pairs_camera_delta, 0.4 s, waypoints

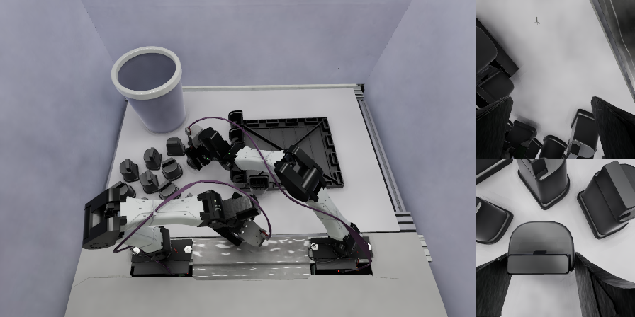R -167 -13 1043, -71 -13 69, 56 -70 44, 64. L -12 188 884, 33 27 91, -51 86 -8, 86. Camera 960, -1 -49 -87

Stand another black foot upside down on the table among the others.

R: position x=+3 y=-4 z=+5 rotation rx=+1.0 ry=+1.0 rz=+1.0 grip=-41 | L: position x=+0 y=+0 z=+0 rotation rx=-0.1 ry=+0.3 rz=+0.7 grip=+1
